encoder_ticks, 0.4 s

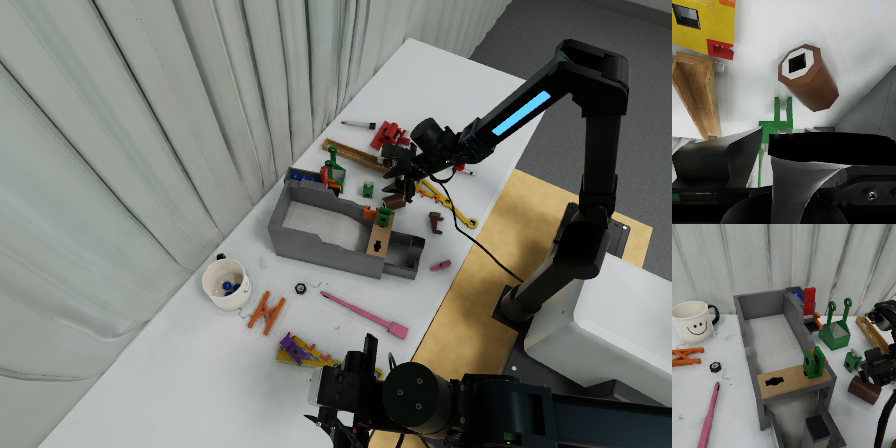R joints 8 114 49 17 -8 -11, 435 -150 63, 61 28 -74, -40 92 1, 42. L joints 24 41 34 -22 1 0, 263 379 282, 78 37 -51, -42 91 2, 44. Camera 192 420 874, 30 -42 -86, -83 -56 -1
2139,3339,2610,2241,1955,1923,42,2324,2520,2429,1802,2055,2054,44

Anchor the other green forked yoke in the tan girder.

2135,3333,2596,2277,1946,1914,42,2324,2520,2429,1802,2055,2054,45
